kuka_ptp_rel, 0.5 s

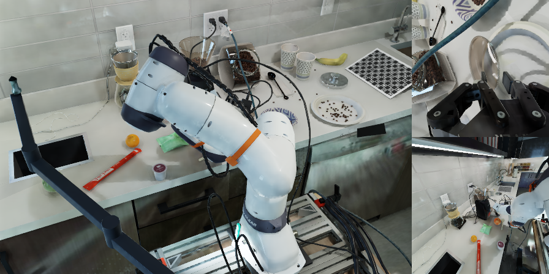R joints 58 61 -55 -149 11 209 -22, 522 -174 44, 52 -60 -60, -39 46 -80, 33. Camera -576 432 966, 71 -31 -64, -41 -91 0

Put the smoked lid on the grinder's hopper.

PTP_REL {A1 -2.34, A2 1.19, A3 0.72, A4 2.03, A5 -0.55, A6 0.35, A7 0.16}
GRIP(33.5)
